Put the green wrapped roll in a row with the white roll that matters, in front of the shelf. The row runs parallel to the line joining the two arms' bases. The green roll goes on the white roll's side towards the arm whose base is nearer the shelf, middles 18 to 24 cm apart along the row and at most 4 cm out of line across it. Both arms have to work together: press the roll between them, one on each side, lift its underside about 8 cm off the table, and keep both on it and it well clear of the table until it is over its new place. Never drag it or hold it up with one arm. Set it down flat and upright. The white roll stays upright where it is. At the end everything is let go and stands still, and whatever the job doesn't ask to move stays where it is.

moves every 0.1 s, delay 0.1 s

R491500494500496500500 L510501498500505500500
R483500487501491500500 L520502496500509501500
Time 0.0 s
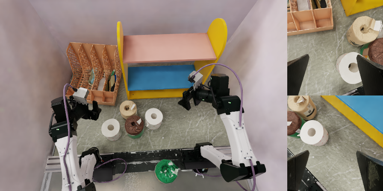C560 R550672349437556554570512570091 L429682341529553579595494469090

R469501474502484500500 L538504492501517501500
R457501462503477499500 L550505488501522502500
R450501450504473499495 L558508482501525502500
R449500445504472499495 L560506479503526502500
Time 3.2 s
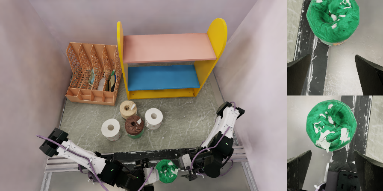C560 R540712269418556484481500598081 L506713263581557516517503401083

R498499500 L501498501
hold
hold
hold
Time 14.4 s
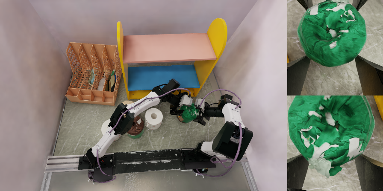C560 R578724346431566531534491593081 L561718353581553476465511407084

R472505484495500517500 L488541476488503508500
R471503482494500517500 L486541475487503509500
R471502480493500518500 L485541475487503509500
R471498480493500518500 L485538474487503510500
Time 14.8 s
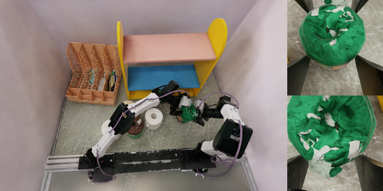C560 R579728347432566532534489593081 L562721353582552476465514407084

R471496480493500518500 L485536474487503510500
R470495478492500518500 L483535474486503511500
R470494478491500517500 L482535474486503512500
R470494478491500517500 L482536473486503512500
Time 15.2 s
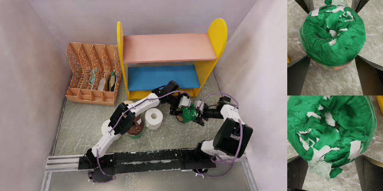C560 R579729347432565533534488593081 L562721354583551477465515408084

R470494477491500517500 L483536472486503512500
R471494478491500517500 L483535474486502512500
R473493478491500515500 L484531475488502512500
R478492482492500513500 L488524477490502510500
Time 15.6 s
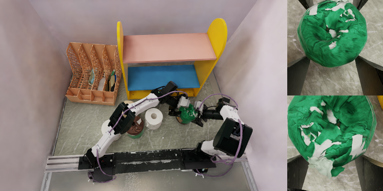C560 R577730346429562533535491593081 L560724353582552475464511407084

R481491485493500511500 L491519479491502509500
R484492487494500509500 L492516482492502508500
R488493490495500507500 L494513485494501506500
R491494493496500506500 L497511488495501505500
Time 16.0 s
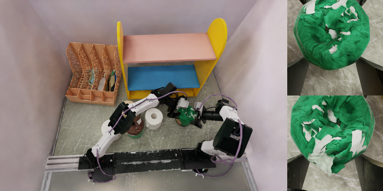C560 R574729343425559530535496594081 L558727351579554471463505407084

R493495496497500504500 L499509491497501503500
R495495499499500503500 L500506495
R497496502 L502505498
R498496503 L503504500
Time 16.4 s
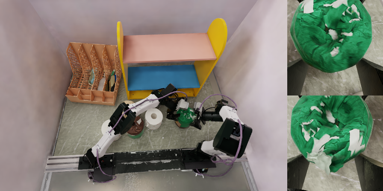C560 R572729341424558527535501594081 L557728348577555469463499407084

R499496503 L504503501
R500497504 L505502501
R501497504 L505502502
R501497504 L505501502
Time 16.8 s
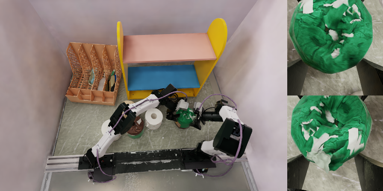C560 R572729341423558527535503594081 L556729348577556468462498407084

R501497504 L506501502
R501498504 L506501502502500498500
R501498504 L506501503503500498500
R501498504 L506501503503500498500
R501500504501500500500 L501502504502500500500
R501502503 L496502505501500503500
R503504505500500500509 L495504507502500505507
R504505508500500500509 L494505510503500506507
R507508507500500499507 L494506512505500507505
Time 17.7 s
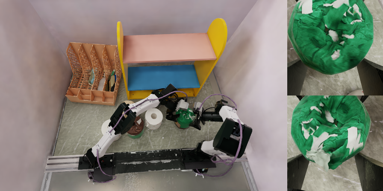C560 R571728341421556527535504594086 L556730347575557466462495408088

R513512505500500496500 L493503513507500507500
R519514502500500493500 L492499514508500506500
R525515500501499491500 L492497514508499505500
R530514498501499490500 L491493515507499503500
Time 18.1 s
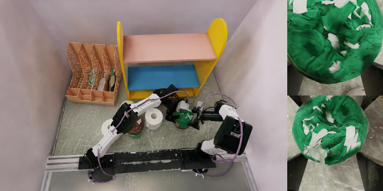C560 R569727341418550527535507593090 L554733347570562465461493408090

R534512497501499489500 L491488516507498501500
R530513496500498488500 L494486518507498500500
R524515495499497488500 L496485519507498499500
R518517493497497488500 L497484520508498498500
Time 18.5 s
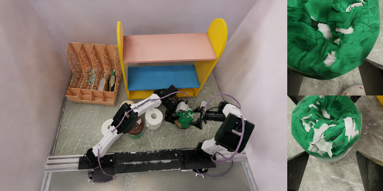C560 R573725342418548531537504593090 L553734346568564464461490408090

R517518493496497489500 L499484521509498497500
R517518493496497489500 L500483522509498497500
R517519493496497489500 L500483523509498496500
R516518493496497489500 L501483522509498496500
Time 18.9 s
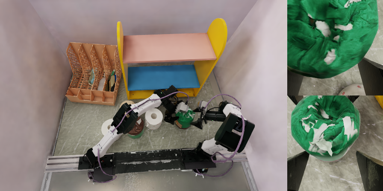C560 R573725342418548531536503593090 L552735345567565464461489409090

R515517493496497489500 L501485520508498496500
R513515492496497489500 L502486516506498497500
R511514492495497489500 L501488514504498497500
R509512493495497491500 L500489511503498497500
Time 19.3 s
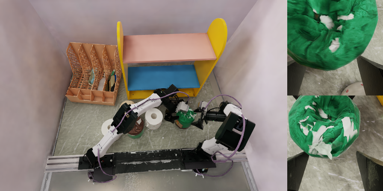C560 R575727342419550531536502593090 L553733347567566467460494408090

R507510493496497493500 L499493507
R505507494496498495500 L499495503
R503505495497499497500 L500495499
R501503496497500498500 L501496497
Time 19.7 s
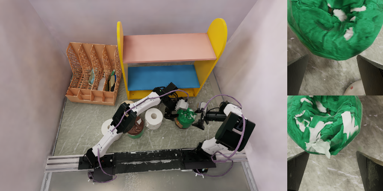C560 R577729341422556528535501594090 L552732350569566469462497408090

R500501498 L500496497
R499500498 L500499497
R498499499 L499502497
R498499499 L500504497
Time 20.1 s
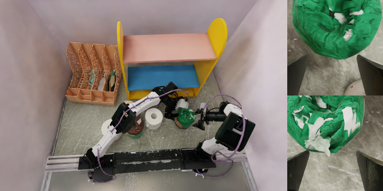C560 R578730341423558527534502594090 L553730351570565470462498408090

R498499499 L500504497
R499499500 L500502497
R499499500 L500502498
R498499500 L500502498
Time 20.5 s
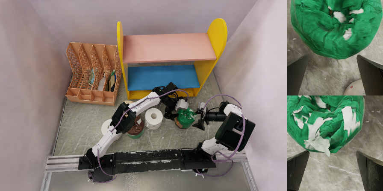C560 R578730341423558527535503594090 L552730350569565470462498408090

R498499500
hold
hold
hold
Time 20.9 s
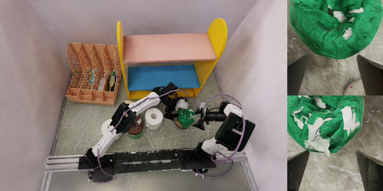C560 R578730341423558527535503594090 L552731350569566470462498408090

hold
hold
R501493499 L498494500
R503486499 L496488501
R506474498501502500500 L494475502
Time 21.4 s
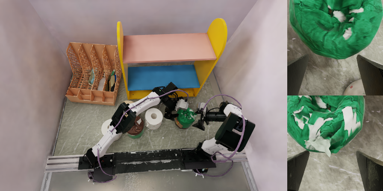C560 R578730341423558527535503594090 L552731350569566470462498408090

R508463498501503500500 L493463503
R510457498501503499500 L493452505
R508456496 L491449506
R504465494 L488461504
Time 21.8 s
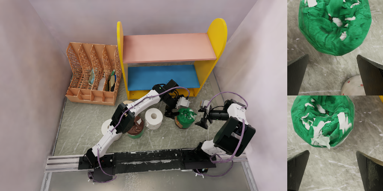C560 R580720341425558531539501592090 L552722351569566470462498407090

R502474493497500501500 L487471502
R500484493 L489485500
R500490495 L492492499
R501494497 L495494500
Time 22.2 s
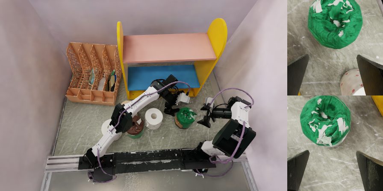C560 R581714340425558531540503592090 L550714351569566471463498407090

R502495498 L496496501
R503496499 L498495502
R503496499 L498496503
R503497500 L499496503
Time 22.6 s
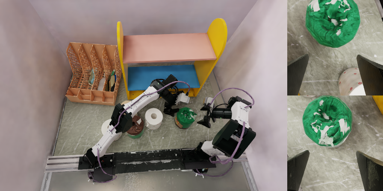C560 R581713340424557531540503592090 L549714351569566470462497407090

R502499499 L499500502
L499503500
L500505499
L501505499
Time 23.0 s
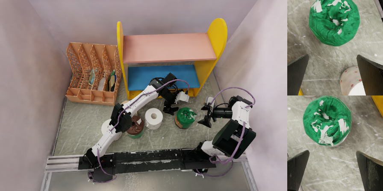C560 R581712339425558531540503592090 L549712352570565470462498408090

L500505499
L501505499
L501505500
L501505500
L501505500
L501505500
L501504500
L501504500
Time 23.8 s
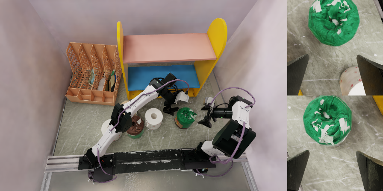C560 R581712339425558530539503592090 L549712352569565470462498408090

L501502500
hold
hold
hold
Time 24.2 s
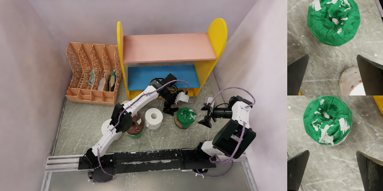C560 R581712339425558530539503592090 L549713352569565469462497408090

hold
hold
hold
hold
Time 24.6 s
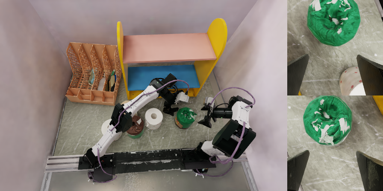C560 R581712339425558530539503592090 L549713352569565469462497408090

done
